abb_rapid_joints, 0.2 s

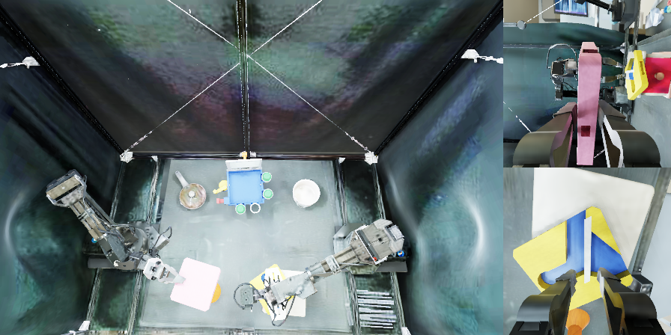R joints 26 9 1 0 79 20, -178 -110 162, 0 0 -100, -99 -12 0, 22. L joints -52 -41 70 -57 -47 -44, -146 189 275, -25 -97 2, -3 -1 -100, 18. Camera -188 -37 1241, 41 1 -91, 1 -100 -1
T_ROB_R: MoveAbsJ [25.8,9.0,0.5,0.4,79.2,19.7], vmax, fine, tool0;
T_ROB_R: g_MoveTo 22.3;
T_ROB_L: MoveAbsJ [-51.7,-40.7,69.7,-57.1,-46.7,-43.7], vmax, fine, tool0;
T_ROB_L: g_MoveTo 17.7;

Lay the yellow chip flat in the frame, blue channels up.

T_ROB_R: MoveAbsJ [25.8,9.2,1.3,0.4,78.2,19.7], vmax, fine, tool0;
T_ROB_R: g_MoveTo 21.9;
T_ROB_L: MoveAbsJ [-52.4,-38.7,69.0,-57.2,-46.7,-42.7], vmax, fine, tool0;
T_ROB_L: g_MoveTo 4.1;
